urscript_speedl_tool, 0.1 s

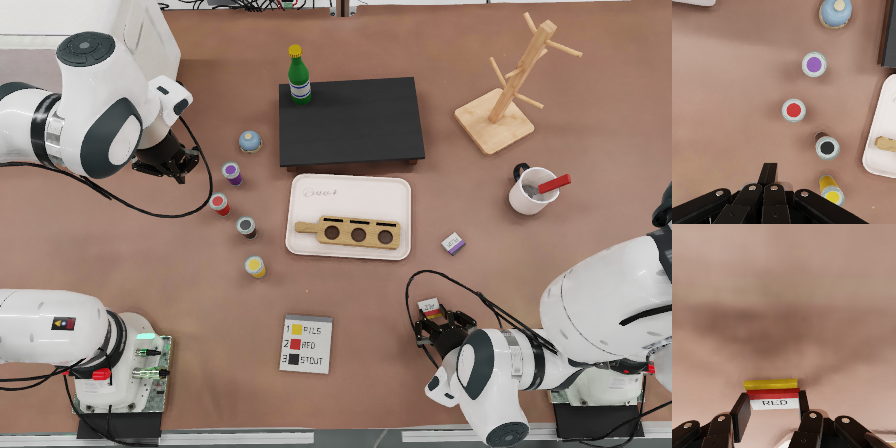R 207 1015 163, -17 74 65, -97 -1 -24, 45. L -323 776 395, 0 100 0, 99 0 14, 1. Camera 1037, -1 94 35, 100 2 0

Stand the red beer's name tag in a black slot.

speedl(in_tool([0.000, 0.000, 0.000, 0.06, -0.01, 0.01]), a=5) # right
rq_move(241) # right
speedl(in_tool([0.000, 0.000, 0.000, 0.00, 0.00, 0.00]), a=5) # left
rq_move(254) # left
